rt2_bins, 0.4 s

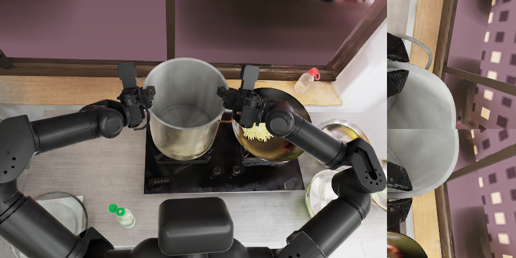R 604 -154 499, 76 12 -63, 0 -98 -19, 12. L 604 137 495, 76 -9 -64, 4 -98 19, 12. Camera 0 37 1347, 46 -7 -89, -3 -100 7

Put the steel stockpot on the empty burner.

0 128 128 123 128 128 128 255 128 128 124 128 128 128 255
